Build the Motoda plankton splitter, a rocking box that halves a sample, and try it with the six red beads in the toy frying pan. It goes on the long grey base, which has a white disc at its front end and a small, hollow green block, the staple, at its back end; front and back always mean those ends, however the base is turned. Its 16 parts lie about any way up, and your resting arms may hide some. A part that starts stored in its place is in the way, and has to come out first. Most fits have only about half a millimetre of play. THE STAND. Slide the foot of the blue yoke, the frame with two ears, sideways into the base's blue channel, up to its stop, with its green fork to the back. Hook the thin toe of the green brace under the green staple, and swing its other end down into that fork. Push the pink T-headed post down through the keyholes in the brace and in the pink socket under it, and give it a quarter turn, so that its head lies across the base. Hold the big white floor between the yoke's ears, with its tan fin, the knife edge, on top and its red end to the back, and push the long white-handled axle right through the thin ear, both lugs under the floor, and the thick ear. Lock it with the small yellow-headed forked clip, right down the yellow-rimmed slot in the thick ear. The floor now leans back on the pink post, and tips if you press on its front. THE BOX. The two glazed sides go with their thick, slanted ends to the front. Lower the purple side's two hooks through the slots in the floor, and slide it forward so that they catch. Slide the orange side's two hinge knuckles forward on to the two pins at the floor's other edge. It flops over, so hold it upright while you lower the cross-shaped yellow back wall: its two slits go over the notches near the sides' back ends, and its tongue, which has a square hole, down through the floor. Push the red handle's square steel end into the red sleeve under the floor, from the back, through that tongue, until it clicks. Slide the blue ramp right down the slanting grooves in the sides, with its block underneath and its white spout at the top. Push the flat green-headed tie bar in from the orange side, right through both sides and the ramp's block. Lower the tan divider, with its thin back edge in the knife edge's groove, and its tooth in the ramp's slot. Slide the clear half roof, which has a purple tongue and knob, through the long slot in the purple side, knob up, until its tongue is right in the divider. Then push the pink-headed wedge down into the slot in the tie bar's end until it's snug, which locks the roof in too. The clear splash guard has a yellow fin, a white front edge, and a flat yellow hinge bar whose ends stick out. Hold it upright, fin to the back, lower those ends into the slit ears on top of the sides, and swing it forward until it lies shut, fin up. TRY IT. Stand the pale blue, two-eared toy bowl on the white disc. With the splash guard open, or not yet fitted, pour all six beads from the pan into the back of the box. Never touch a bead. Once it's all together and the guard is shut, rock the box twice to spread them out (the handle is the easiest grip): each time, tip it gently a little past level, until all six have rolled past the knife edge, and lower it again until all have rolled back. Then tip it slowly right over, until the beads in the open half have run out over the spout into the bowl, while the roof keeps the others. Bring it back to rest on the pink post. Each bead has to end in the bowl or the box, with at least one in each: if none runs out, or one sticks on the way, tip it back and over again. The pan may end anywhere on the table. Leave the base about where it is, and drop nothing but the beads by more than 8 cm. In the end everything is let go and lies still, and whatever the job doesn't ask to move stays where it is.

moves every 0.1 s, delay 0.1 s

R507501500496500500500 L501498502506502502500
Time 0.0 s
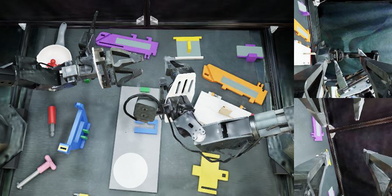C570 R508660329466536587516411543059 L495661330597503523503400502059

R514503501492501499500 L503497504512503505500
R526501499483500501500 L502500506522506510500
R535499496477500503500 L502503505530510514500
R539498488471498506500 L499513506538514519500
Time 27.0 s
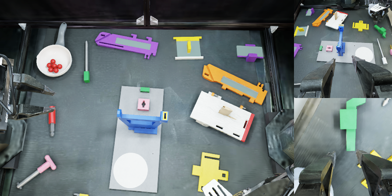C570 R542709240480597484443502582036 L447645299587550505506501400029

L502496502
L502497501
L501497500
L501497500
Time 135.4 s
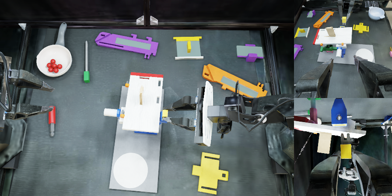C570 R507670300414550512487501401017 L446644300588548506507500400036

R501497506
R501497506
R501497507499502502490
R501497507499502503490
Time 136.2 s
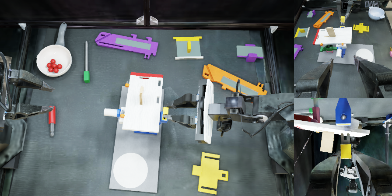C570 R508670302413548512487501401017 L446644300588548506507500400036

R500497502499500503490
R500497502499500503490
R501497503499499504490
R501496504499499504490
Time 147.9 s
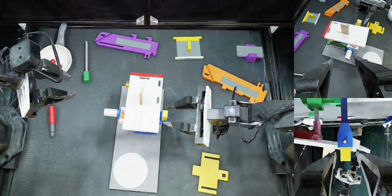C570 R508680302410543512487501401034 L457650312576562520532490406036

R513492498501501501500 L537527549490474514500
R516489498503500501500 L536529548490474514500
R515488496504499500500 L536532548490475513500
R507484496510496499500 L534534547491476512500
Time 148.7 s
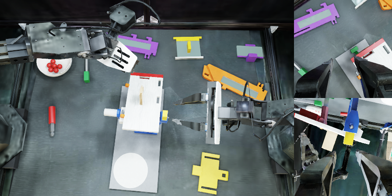C570 R514672303410541516495528404034 L483679343530590533584492446036

R505479497541482492500 L528539541492479509500
R507477498543481492500 L525537537494481508500
R508478498542481492500 L522535533495484507500
R509475500541478495500 L517528527496488504500
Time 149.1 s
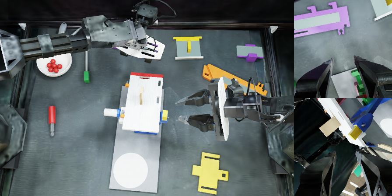C570 R516667301411544516523571434034 L493697356509596528595500468036

R505481501526486497500 L509511517498493501500
R501487501512494500500 L504494509501497499500
R498493501504498501500 L502484505502498498500
R497493501 L502483503502499497500
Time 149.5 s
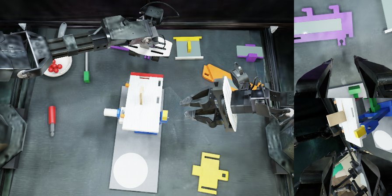C570 R519663301411544514535584459034 L496706360503597525597504475036

R497494501 L502484502
R497494501 L502484502502499498500
R498496501 L501485502
R499497501 L501486501
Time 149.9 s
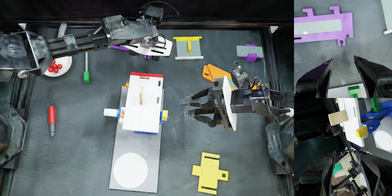C570 R518662301411543514535585461034 L496706361502597525597504476036

L501489501
L501493501
L501497501
hold
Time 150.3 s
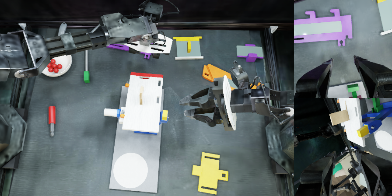C570 R518662301411543514535585461034 L496703361504596526597503476036

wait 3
R501498499505497499500 L504505503499500499500
R502496498509494499500 L507510506499499499500
R505495496515491497500 L502518507499498501500
R508495496519489497500 L495529507499498503500
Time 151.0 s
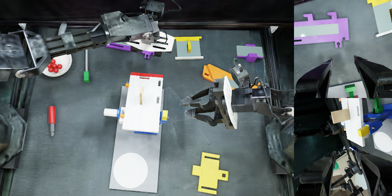C570 R519661301411543513537588470034 L498702362506596527597501477036

R510490494526485497500 L494524506499498503500
R510485494531482497500 L494518503499499503500
R513482496536480496500 L494516501498499503500
R516482497538479496500 L495515500498500503500
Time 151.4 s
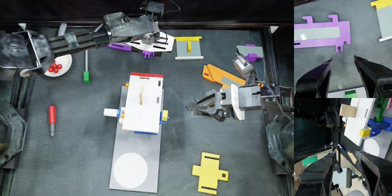C570 R522657299410543510543589510034 L498705364505596527598501478036

R518484498540479495500 L494514500499500503500
R519484498541479495500 L496513500
R520485497542479495500 L496511500
R521486497542479495500 L496508500
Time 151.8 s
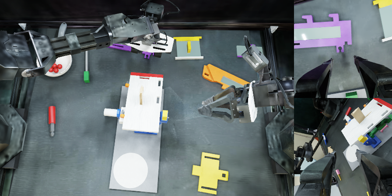C570 R528650298410544507537567564034 L498707364504596527598502478036

R521487499540481495500 L498504499
R520489500537483494500 L499501500
R518491502531486495500
R515494501526488495500
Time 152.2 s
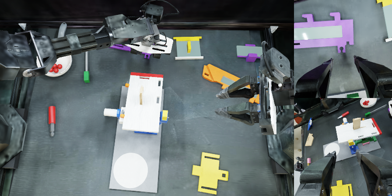C570 R536645299411546508521524595034 L497708364503596526598503478036

R511496501518492497500
R507498500512494497500
R503500499505497498500
R500502499
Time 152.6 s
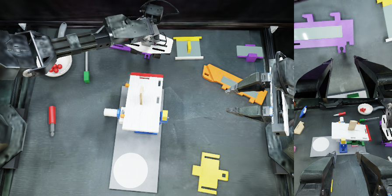C570 R540643299412547509511500599034 L497708364503596526598503478036

R499502499
R498502499
R498503499
R498502499
R498502499
R499502500
hold
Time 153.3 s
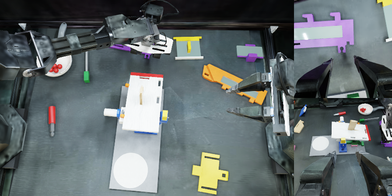C570 R540643299412547509510500599034 L497708364503596526598503478036

hold
hold
hold
L499507502500499500500
L498514504
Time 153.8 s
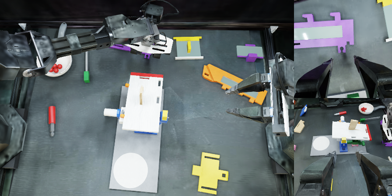C570 R540643299412548509510500599034 L497708364503596526598503478036

L499518505
L499519508
L499517508
L499516508
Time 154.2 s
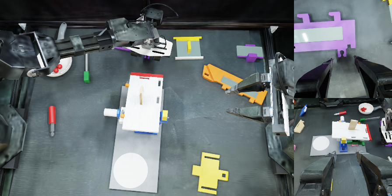C570 R540643299412548509510500599034 L497714365503597526598503478036

L499510505
L499504503
L499501503
L499500503
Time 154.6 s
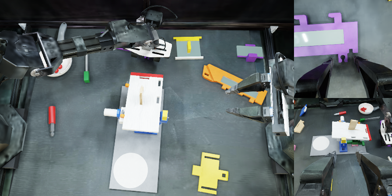C570 R540643299412548509510500599034 L497718366503597526598503478036

L499500503
L500499503
hold
hold
hold
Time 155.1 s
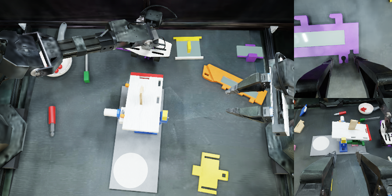C570 R540643299412548509510500599034 L497718366502597526598503479036

L500500500500499500464
L500500500500499500464
L500500500500500500478
L501500500500500500484
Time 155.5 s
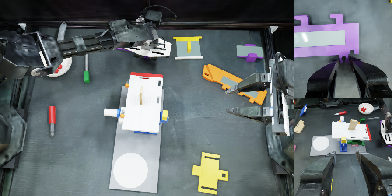C570 R540643299412548509510500599034 L497718366502596526598503480017

L500500500500500500484
L500499500500500500484
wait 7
L505492501501501499490
L509484501501501497490
L508477501501501497490
L505473500
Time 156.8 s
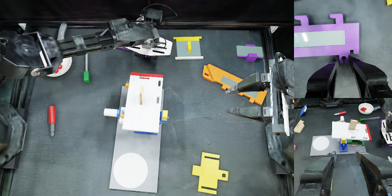C570 R540643299412548509510500599034 L497716367503596526598503480017

L502459496499501497490
L500446494498500496490
L492438479493497493490
L485437466487493491490
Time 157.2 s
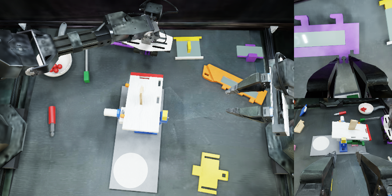C570 R540643299412547509510500599034 L497706364503597523598501481017

L481437456482491489490
L481439451480490487490
L484439448478488485490
L486439446477486484490
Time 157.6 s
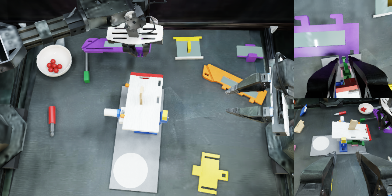C570 R540643299412547509510500599034 L492686350515599503599486493017

L489439445475484483490
L492439446473483483490
L497438450469479481490
L502436452467476479490
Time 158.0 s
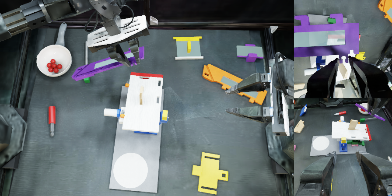C570 R540643299412548509510500599034 L489664331535591479593469520017

L509442465467474480490
L513449474467474482490
L515463486471477485490
L515472494475479487490
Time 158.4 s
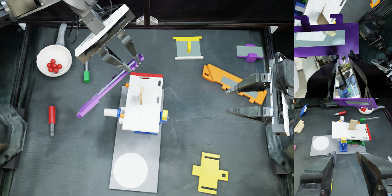C570 R540643299412548509510500599034 L492645320563569463573466560017

L514481501478481489490
L514486505480482491490
L516495510479482492490
L517502514478481493490
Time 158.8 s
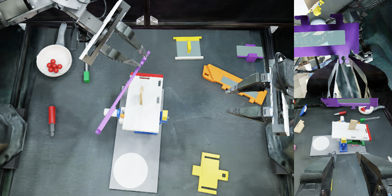C570 R540643299412548509510500599034 L497638321578551464553476581017

L519511521475478492490
L521519526473476492490
L520534528474476493490
L518545529475477494490
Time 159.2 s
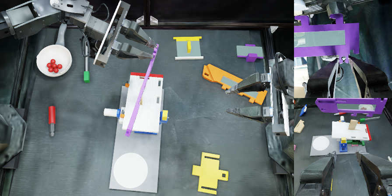C570 R540643299412548509510500599034 L503641328591534474529496596017

L512550519480483496490
L507549510485489498490
L504539499490495499490
L503529493493498500490
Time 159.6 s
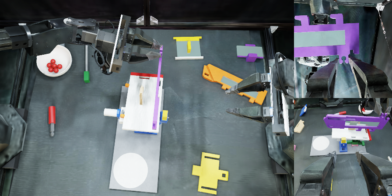C570 R540643299412548509510500599034 L507655336596525487511512599017

L502517491495500500490
L502510493496500500490
L501508495497500501490
L501507494
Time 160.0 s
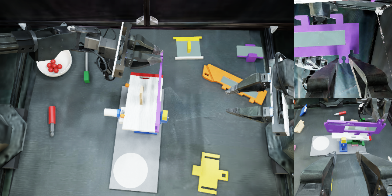C570 R540643299412548509510500599034 L508660335596524487509515599017

L501507494
L500506495
L501504495
L500503497
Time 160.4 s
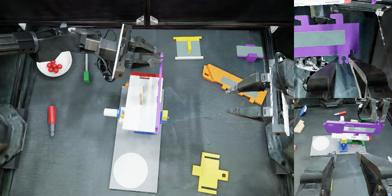C570 R540643299412548509510500599034 L508661334596525487509515598017

L500501499
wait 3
L499503500
L499506499
L499507498500501499490
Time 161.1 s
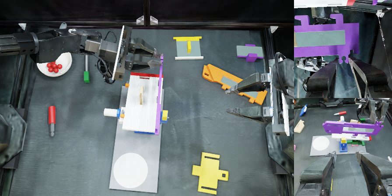C570 R540643299412548509510500599034 L508662334596525486509517598017

L499508497
L500506499
L500502500
hold
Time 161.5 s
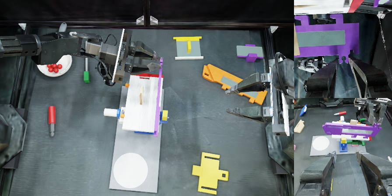C570 R540643299412548509510500599034 L507664333596525486510517598017

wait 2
L499502500
L499504499
L499507499
L500509499
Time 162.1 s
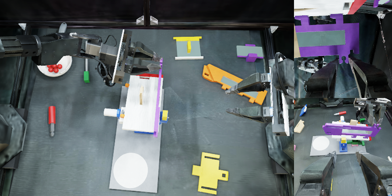C570 R540643299412548509510500599034 L507665333596524486510517598017

L500511498
L500511497
L500510496500501501490
L500510497501501502490
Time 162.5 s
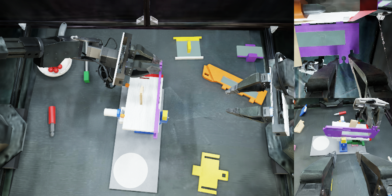C570 R540643299412548509510500599034 L507668332596524486510517598017

L500507496
L499508496
L499504498500501501490
L500500500500500500490
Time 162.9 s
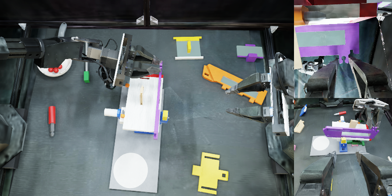C570 R540643299412548509510500599034 L507668332596524486510517598017

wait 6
L500498501
L499495501
L500494497
L500494494
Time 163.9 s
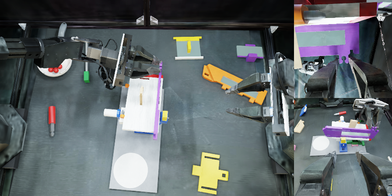C570 R540643299412548509510500599034 L507668332596525486510517598017

L500494491
L500494488
L501493484
L502492482500503498490
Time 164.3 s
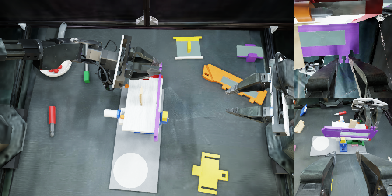C570 R540643299412548509510500599034 L507668331596525487509517598017

L503492478499504498490
L504493473498506498490
L505492474498506498490
L504492476499506498490
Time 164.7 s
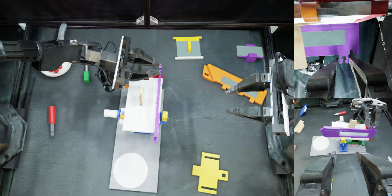C570 R540643299412548509510500599034 L507668330596525487509517598017

L502494488500503499490
L501494496501501499490
L500497497
L500501499500501499490
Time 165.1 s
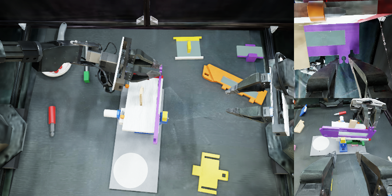C570 R540643299412548509510500599034 L507668329596525486509517598017

L500501499
L500501498
L500500498
L500500498
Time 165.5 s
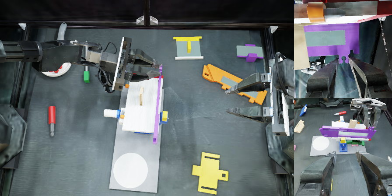C570 R540643299412548509510500599034 L507668329596524486510517598017

L500500498
L500500498
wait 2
R496506496499499497500 L501500499500500500514
R492511493497499494500 L501500498500500500513
R485524484493499488500 L499497503500499500511
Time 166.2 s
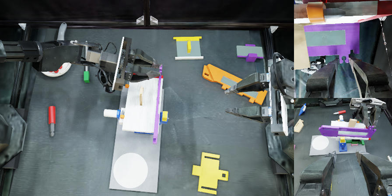C570 R540645299414549509511501599034 L507668329596524486510517598023

R481533476491498483500 L497494510
R481546467492497478511 L489493510
R484555463493497475511 L482491511
R490560460495498474506 L475486508502498499500
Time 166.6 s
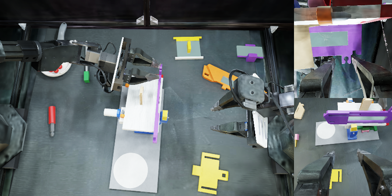C570 R534659291427568502512510599041 L506668329596525485511517598029

R495561461497499475500 L471485505503499499500
R502562462500499477500 L471479486512507499500
R506563464502499478500 L472475469521514499500
R509561469504499481500 L470471455531521499500
